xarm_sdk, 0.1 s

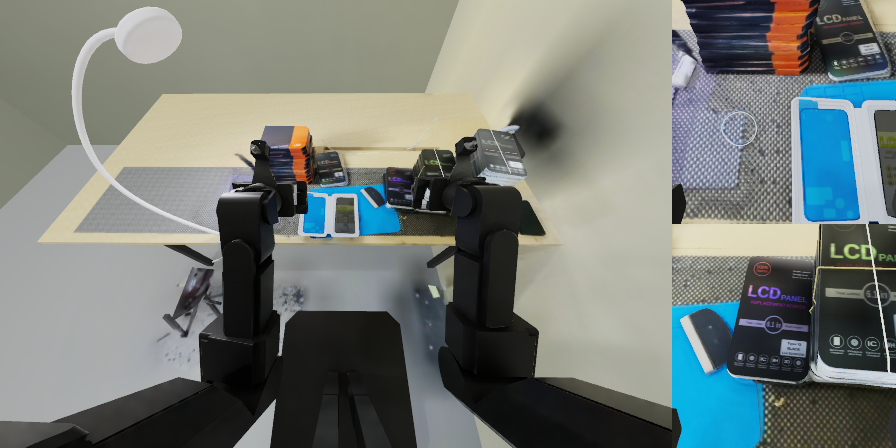R 519 -210 198, 74 0 -67, 0 -100 0, 99. L 499 163 207, 74 0 -67, 0 -100 1, 99. Base. Camera 219 26 561, 49 1 -87, 1 -100 -1
right.set_servo_cartesian([519.0, -209.9, 198.3, 179.9, -47.6, 0.4])
right.set_gripper_position(841)
left.set_servo_cartesian([499.1, 162.9, 207.3, 179.3, -48.0, 0.7])
left.set_gripper_position(843)
base.move(0.0, 0.0, 0.0)

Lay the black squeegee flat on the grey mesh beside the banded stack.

right.set_servo_cartesian([519.0, -209.9, 198.2, 179.8, -47.5, 0.4])
right.set_gripper_position(839)
left.set_servo_cartesian([499.1, 163.0, 207.2, 179.3, -47.9, 0.7])
base.move(10.1, 0.2, 0.0)
